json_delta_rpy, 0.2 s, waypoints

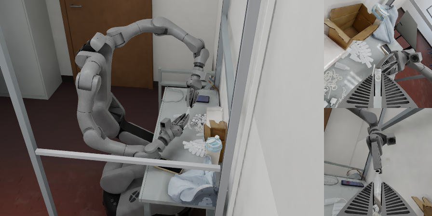R 497 -52 156, 49 86 12, 82 -50 28, 17. L 517 3 197, -16 -74 -66, -70 -38 60, 15. Camera 518 -1548 1231, -9 82 -56, 99 11 0

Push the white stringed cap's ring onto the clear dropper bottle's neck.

{"right": {"position": {"x": -0.1, "y": 0.2, "z": -0.1}, "grip": 0.03}, "left": {"position": {"x": -1.9, "y": -2.7, "z": -3.8}, "rotation": {"roll": 0.2, "pitch": 0.1, "yaw": 0.0}, "grip": 0.08}}
